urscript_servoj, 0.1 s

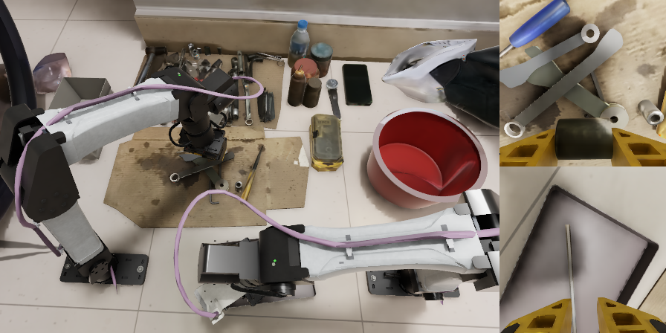R joints 92 102 78 -48 1 -37, -13 33 96, 1 29 -96, 77 61 20, 17. L joints -42 106 86 -66 -1 -28, 268 123 105, 7 -3 -100, -24 -97 1, 33. Camera -83 -6 722, 46 4 -89, 4 -100 -2
servoj([1.6112, 1.7867, 1.3562, -0.8440, 0.0212, -0.6523]) # right
rq_move(208) # right
servoj([-0.7345, 1.8448, 1.5015, -1.1595, -0.0235, -0.4890]) # left
rq_move(167) # left

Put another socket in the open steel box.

rq_move(206) # right
servoj([-0.6031, 1.7754, 1.4568, -1.1846, -0.0242, -0.3945]) # left
rq_move(255) # left
